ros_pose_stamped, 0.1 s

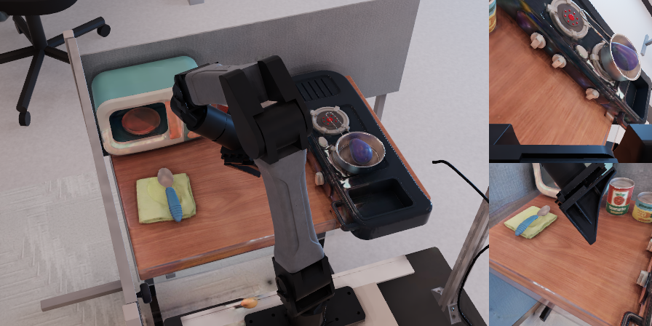R 293 -25 62, -2 -73 -69, -70 -48 53, 41. Camera -486 266 999, 64 -21 -74, -31 -95 0
pose: {position: {x: 0.2931, y: -0.0254, z: 0.0620}, orientation: {x: 0.847, y: -0.355, z: 0.140, w: 0.370}}
gripper: {position: 0.0414}

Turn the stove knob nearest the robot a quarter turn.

pose: {position: {x: 0.2879, y: -0.0831, z: 0.0595}, orientation: {x: 0.758, y: -0.444, z: 0.118, w: 0.463}}
gripper: {position: 0.0349}
